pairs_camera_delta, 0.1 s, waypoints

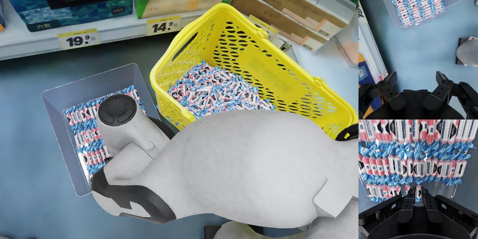R -135 120 784, -8 42 90, 91 -35 24, 13. L -424 -26 473, -18 25 95, 5 97 -24, 85. Camera 830, 16 -25 -96

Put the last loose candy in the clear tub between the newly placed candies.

R: position x=+6 y=-19 z=-42 rotation rx=+0.6 ry=-0.1 rz=+0.0 grip=-1
